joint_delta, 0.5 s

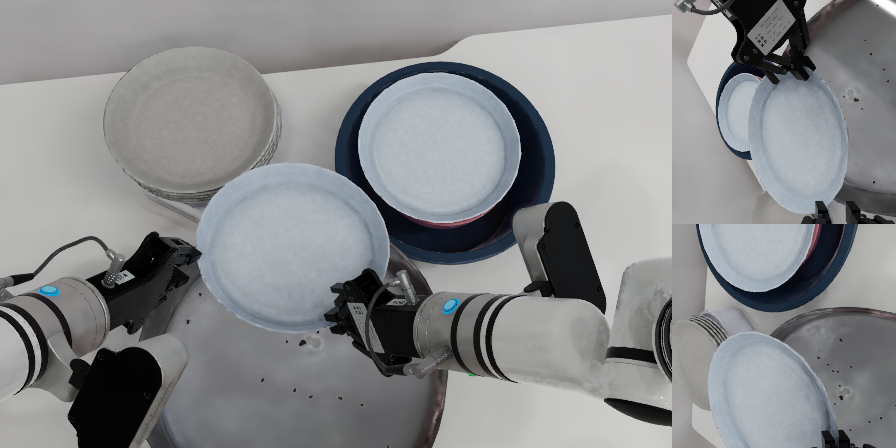R joints 128 87 -45 113 -42 -35 136, 327 27 214, 31 51 -80, -83 -27 -49, 5. L joints -61 -43 -10 -112 118 -10 54, 389 159 239, 44 -44 -78, -55 56 -62, 19. Camera 167 54 939, 32 -5 -95, -14 -99 0

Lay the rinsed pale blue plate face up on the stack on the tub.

R528599454445610473427495 L545429443505586453462501
